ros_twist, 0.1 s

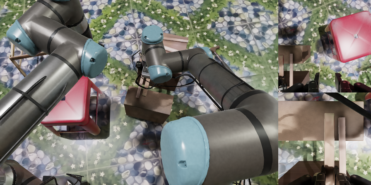R 552 -54 291, 0 0 -100, 23 97 0, 17. L 503 178 523, 0 1 -100, 22 98 1, 34. Camera 124 -25 1156, 36 2 -93, 3 -100 -1

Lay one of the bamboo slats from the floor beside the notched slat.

right_twist: {linear: {x: 0.000, y: 0.000, z: 0.000}, angular: {x: 0.00, y: 0.00, z: 0.00}}
right_gripper: {position: 0.000}
left_twist: {linear: {x: 0.000, y: 0.000, z: 0.000}, angular: {x: 0.00, y: 0.00, z: 0.00}}
left_gripper: {position: 0.034}
